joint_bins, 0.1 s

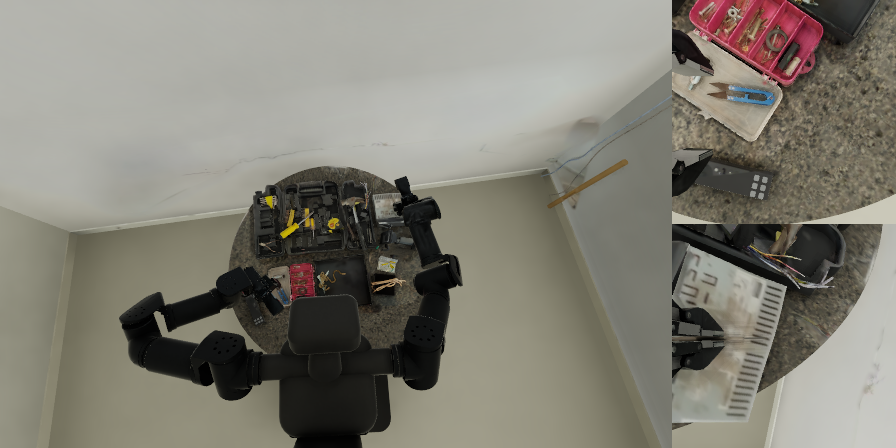R joints -42 -26 31 -54 -20 56 20, 597 -324 86, 43 14 -89, 31 -95 0, 4. L joints -43 73 -89 -129 -33 9 -66, 238 239 115, -7 -5 -100, -60 80 0, 69. Camera 71 -38 1400, 33 0 -95, -5 -100 -1

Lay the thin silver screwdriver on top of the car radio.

126 130 129 135 129 124 130 0 128 128 128 128 128 128 128 167
